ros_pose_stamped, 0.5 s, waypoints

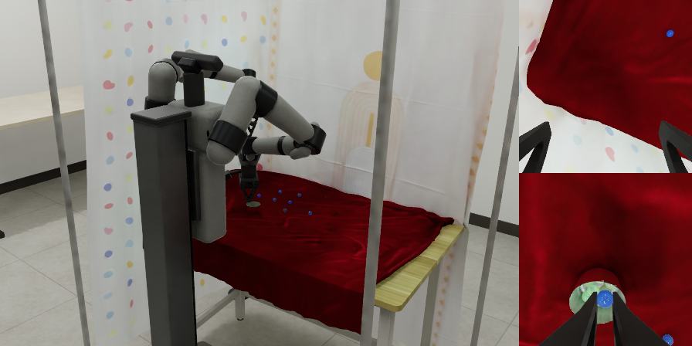R 324 87 52, 0 1 -100, 71 71 0, 12. L 532 258 228, 1 1 -100, -82 -57 -1, 89. Camera -1074 -1114 825, 73 60 -34, 64 -77 0
right_pose: {position: {x: 0.3238, y: 0.0873, z: 0.0524}, orientation: {x: -0.383, y: -0.924, z: -0.003, w: 0.003}}
right_gripper: {position: 0.0121}
left_pose: {position: {x: 0.5315, y: 0.2577, z: 0.2280}, orientation: {x: -0.885, y: 0.466, z: -0.003, w: 0.005}}
left_gripper: {position: 0.0891}

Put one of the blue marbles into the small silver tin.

right_pose: {position: {x: 0.3250, y: 0.0828, z: 0.0496}, orientation: {x: -0.392, y: -0.920, z: -0.001, w: 0.002}}
right_gripper: {position: 0.0073}
left_pose: {position: {x: 0.5317, y: 0.2581, z: 0.2281}, orientation: {x: -0.885, y: 0.466, z: -0.002, w: 0.004}}
